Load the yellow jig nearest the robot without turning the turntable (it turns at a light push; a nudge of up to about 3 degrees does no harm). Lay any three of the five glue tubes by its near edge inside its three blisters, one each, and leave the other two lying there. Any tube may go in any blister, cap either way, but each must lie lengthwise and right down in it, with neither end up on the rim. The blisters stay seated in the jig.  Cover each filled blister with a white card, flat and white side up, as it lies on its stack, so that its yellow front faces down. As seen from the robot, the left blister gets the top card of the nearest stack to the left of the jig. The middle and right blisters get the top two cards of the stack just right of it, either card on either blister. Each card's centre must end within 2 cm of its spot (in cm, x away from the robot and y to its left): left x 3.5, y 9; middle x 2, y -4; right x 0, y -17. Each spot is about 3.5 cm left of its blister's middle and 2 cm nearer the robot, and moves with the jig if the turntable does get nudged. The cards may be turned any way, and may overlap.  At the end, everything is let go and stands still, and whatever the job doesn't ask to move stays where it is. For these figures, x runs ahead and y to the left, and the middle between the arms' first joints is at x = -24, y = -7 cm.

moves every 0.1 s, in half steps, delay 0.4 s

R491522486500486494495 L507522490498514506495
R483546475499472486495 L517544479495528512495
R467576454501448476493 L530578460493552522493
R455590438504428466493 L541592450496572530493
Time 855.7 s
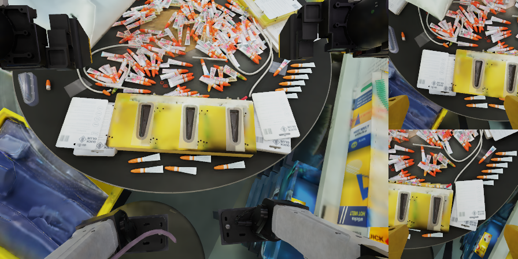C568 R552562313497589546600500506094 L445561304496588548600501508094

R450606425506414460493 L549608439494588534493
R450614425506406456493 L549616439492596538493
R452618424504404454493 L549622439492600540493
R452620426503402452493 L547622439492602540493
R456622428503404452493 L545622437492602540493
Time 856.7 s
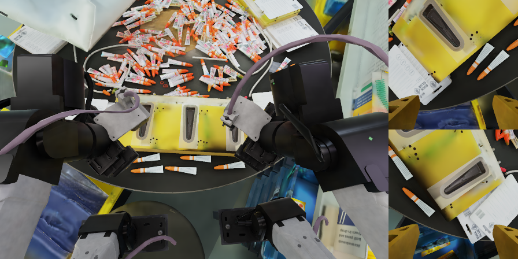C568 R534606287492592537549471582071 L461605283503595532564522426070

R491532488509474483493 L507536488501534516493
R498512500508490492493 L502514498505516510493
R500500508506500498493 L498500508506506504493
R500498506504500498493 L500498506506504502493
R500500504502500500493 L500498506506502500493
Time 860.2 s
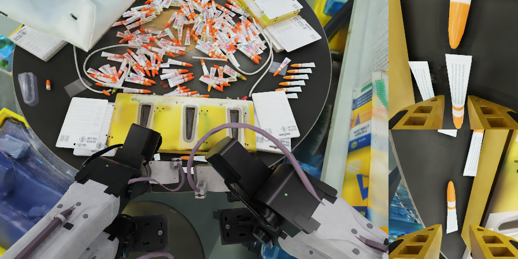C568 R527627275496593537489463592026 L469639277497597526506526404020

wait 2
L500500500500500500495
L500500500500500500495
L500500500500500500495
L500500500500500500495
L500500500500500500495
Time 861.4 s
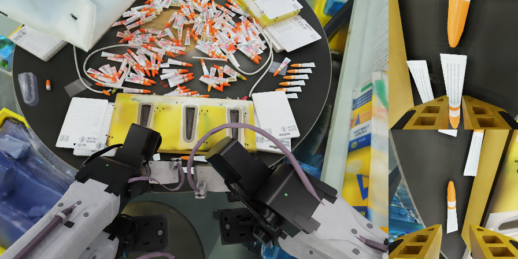C568 R527628275496593537489463592026 L469640276497597525506525403011

L500476494
L501454488
L506414498504488496500
L513382521510476493500
L511388549509444489500
L506410566505416488500
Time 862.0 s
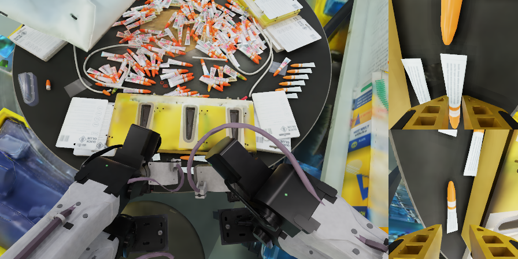C568 R527628275496593537489463592026 L468639274496598522506522403011

R490520501 L500442574497396484500
R478538503500496500500 L492464575491382484500
R484536501 L492472577491378482500
R496522494 L496472580493376482500
R496524504 L500472578493378482500
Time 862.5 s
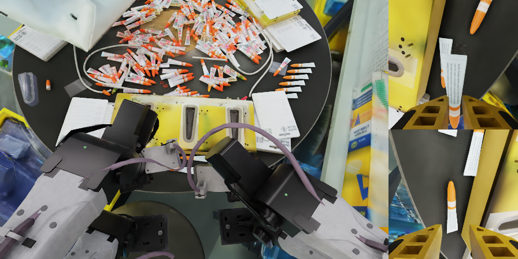C568 R527628275496593537489463592026 L469623276495598519526520406011

R495536512 L502474574493382482500
R500542508 L503478562497400484500
R504536504498500494500 L505480552499418486500
R502526504 L508482532499448490500
R502522506 L509486522502470494500
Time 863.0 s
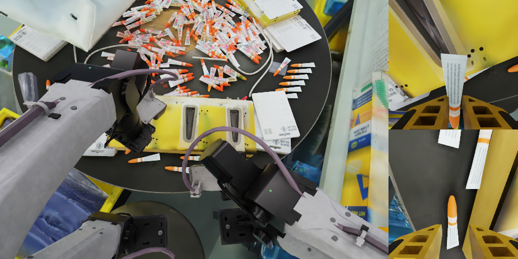C568 R523633276494592538489462592026 L466619292493600502588508454011

R504516504 L509488514502484496500
R502510502 L507488512502492498500
R502506500500498498495 L507488512504494498500
R502506498500498498495 L505488512
R502506500500498500493 L505490510
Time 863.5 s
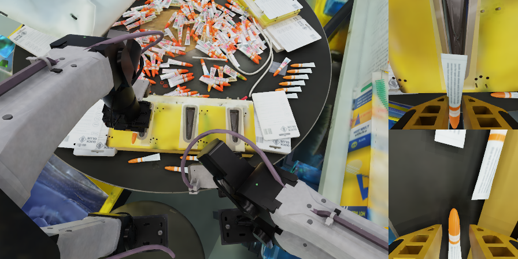C568 R524639278496593537489463592026 L466618298498600498600502492011

R500506500500498500493 L504492506
R500506498498498498493 L502496502
R502504498498498498494
R500500500500500500495
R498500500500500500495
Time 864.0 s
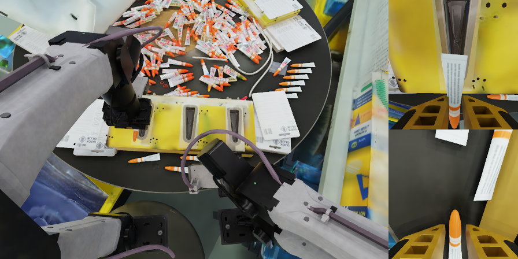C568 R524640278496593537488463592017 L466616299499600499600501495011

R501478490500500500495
R501456482500500500495
R497420488500514504495
R480386509505530514506
R480386537503562522500
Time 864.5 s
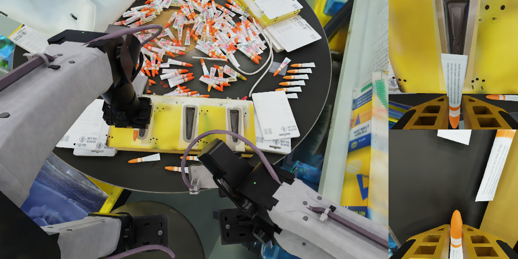C568 R524640278497593536487464592009 L466616299499600499600501496011

R491404553499588524500
R503434564493606524500
R510460568489614525500
R512470567487616525500
R512474567485616525500
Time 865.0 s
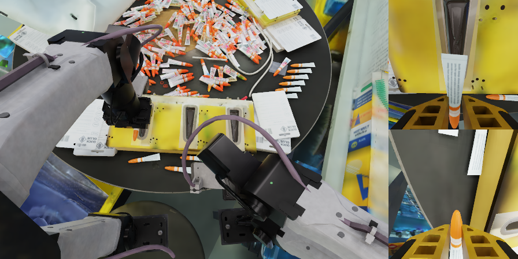C568 R526628274501595531496469595009 L466616299499600499600501496011

R508470572487618525500
R508472572489618525500
R506472570489616523500
R508474568491612523500
R503476558493594518500
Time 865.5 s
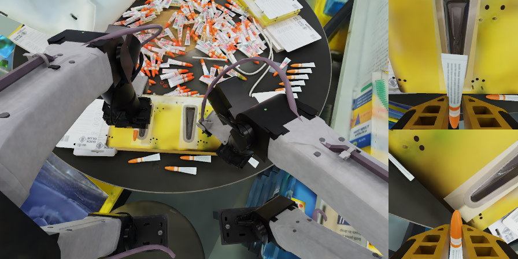C568 R530622286511598516563481575009 L466616299499600499600501496011

R501478548495576514500
R496480532499548510500
R493484522502528508500
R495484514504516504500
R497484512504510502500
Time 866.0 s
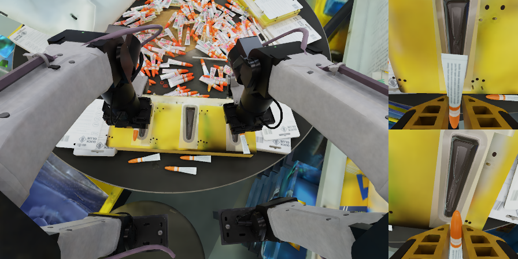C568 R534619299505600499599496512009 L466616299499600499600501496011

R499484512502508502500
R499484512504506502500
R499488512
R498494508
R498496506
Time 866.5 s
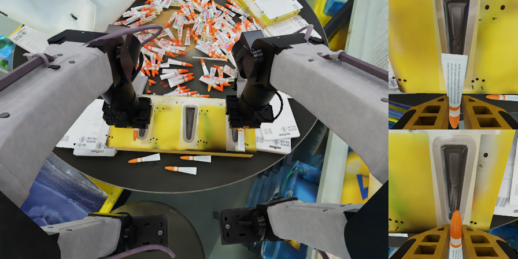C568 R534619301501600497600499497009 L466616299499600499600501496011

R500498502
hold
hold
R501512518 L501514518
R502526536 L504528536
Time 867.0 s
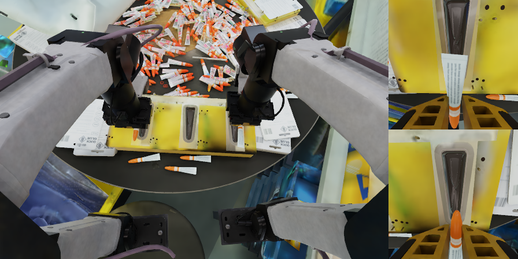C568 R533617302501600498600499495009 L466616299499600499600501496011

R503542552 L505544550
R503550554 L505556562
R502546536 L504552544
R501542518 L504548528
R500524506 L501532514
R502518496 L500524504
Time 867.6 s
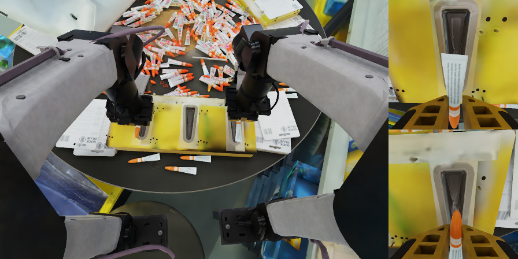C568 R534622308500600498600499493009 L467620303499600499600501496011

R503514490496498498515 L500520498494498500514
R503514490496498498515 L500520500494498500512
R503514490496498498509 L500520500494498500507
R503514490 L500520500
R503488490 L500490500
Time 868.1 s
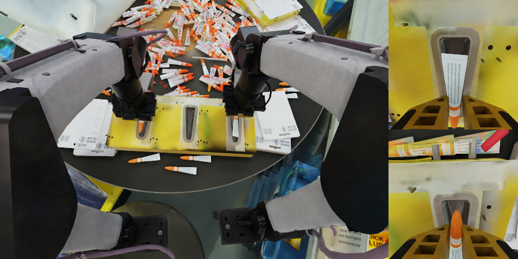C568 R534626313500600500600500493012 L467625308499600501600501495014

R503460490 L500458502
R535440512498490500506 L515442489504528502500
R563422549508482502505 L529438476510556501500
R598438573512472501508 L544450454514588503500
R614464574508462502506 L549468437514606505500
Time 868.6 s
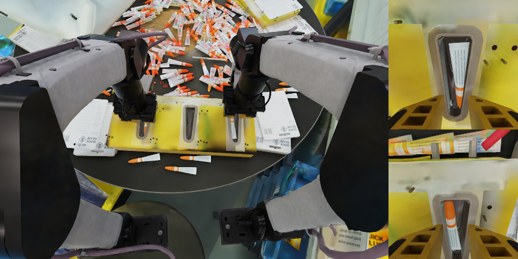C568 R534627311501600497600499493023 L467626307498600497600501495023

R618500566502456500500 L548490421509616510500
R614514562500454500500 L544496422509620512500
R589514549502460498500 L544504424511622511505
R570510542504466498500 L546510425513622511505
R538500530504474498500 L548530423511618511500
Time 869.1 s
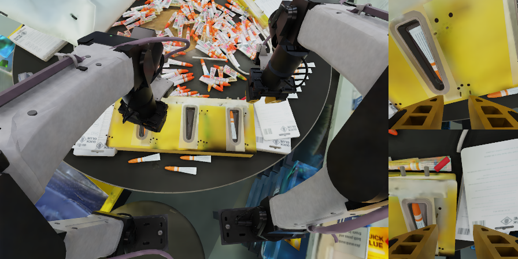C568 R551618321499600498600501500033 L475618299498600502589502455023

R519492523506482498500 L546544423511612511500
R507490516504488498500 L535546436509590510500
R505488514504494498500 L525540449507572510500
R505488514504496498500 L511522473506542506500
R505490512 L499508486504524504500
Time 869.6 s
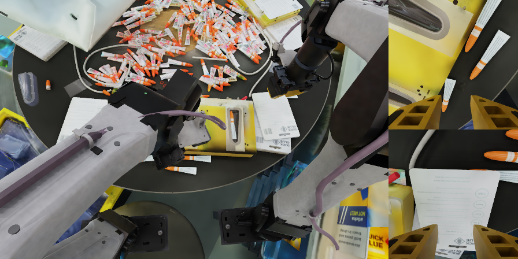C568 R567622327499600495598502517033 L487621283499600510531509405028

R502494508 L494500498504510502500
R502498504 L496498500504506502500
L494500498504504502500
L496500500
L496500500
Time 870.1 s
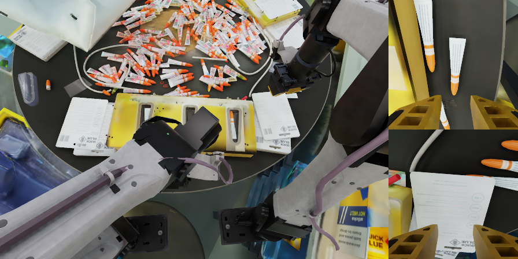C568 R567621329499600497598502521033 L492627276500599511496511401028

hold
hold
hold
hold
hold
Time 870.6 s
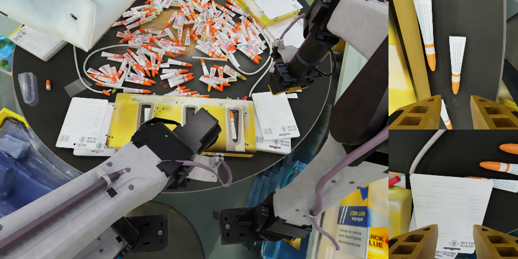C568 R567621329499600498598501521033 L492627276500599513493513401028

R493510518 L504518502500502500500
R486520539 L506538504
R475534563 L502554502496504502500
R464542578 L496562498494504506500
R466550566 L494550496494502504500
R472554546 L492536496494500504500
R483554525 L494526496494500504500
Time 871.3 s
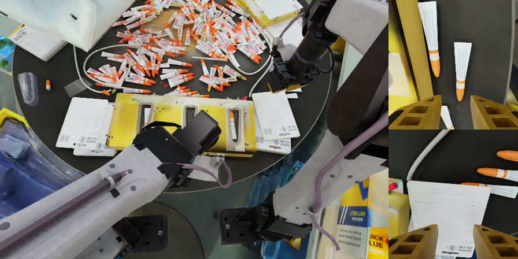C568 R568623333499600497598501521033 L493630277502599516492516402028

R489552515 L496526498494500504500
R490534505 L494520496494500502500
R488522493 L494514494494498502500
R491518474 L494510496496498502495
R492518462 L496508498496498502495
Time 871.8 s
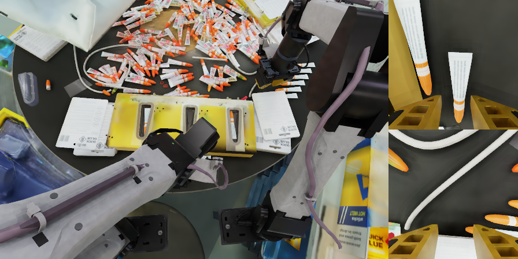C568 R564633344500600497598501522033 L493638278502599515490516402028

R495512452 L494508498496498502493
R500496454 L494508498496498502493
R501480474506500500500 L496506498496498502493
R501474488508500498500 L496504500498498502493
R500460500508500498500 L498502500498498500493
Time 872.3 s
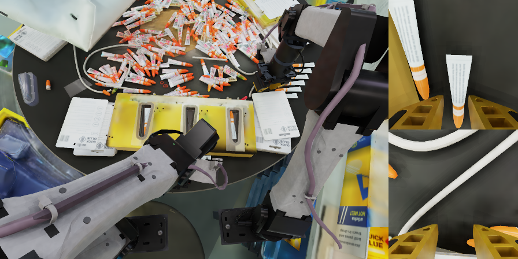C568 R563639342499600496598502521033 L493639277501599515489515402022

R498446504 L498500500500498500495
R505420490512514507500 L500474496500500500495
R513398481523530515500 L500448492500500500495
R525406451536558530500 L506406500502484496506
R528432416538580544500 L523372519507466490500
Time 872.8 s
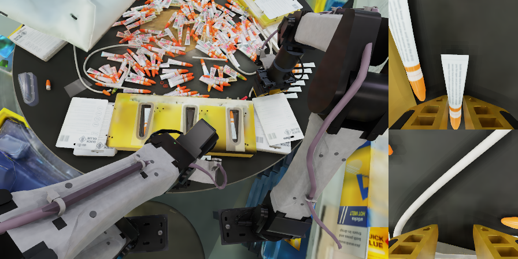C568 R563639338499600494598502521033 L492640277500599514490514401013

R523462399537590556500 L534386544509430485500
R513476399537592562500 L535416558507402486500
R505484408540592566500 L527450563501380488500
R501488414542592568500 L523470563497370488500
R500496420544592568500 L525476563495364488500
